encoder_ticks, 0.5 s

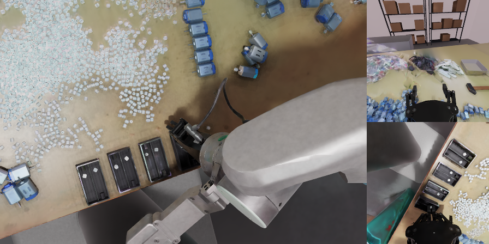R joints 86 28 -120 -127 29 62 33, 201 -86 28, -1 0 -100, 87 49 -1, 3. L joints -11 16 -1 -116 -18 52 0, 570 232 254, 96 -13 -26, -14 -99 -1, 70. Camera 346 94 694, -16 -26 -95, -27 -91 30
3024,2369,685,605,2382,2748,2421,3,1919,2225,2036,731,1848,2636,2043,70

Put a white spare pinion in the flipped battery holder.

3027,2372,684,605,2387,2750,2417,18,1919,2225,2036,731,1848,2636,2043,70
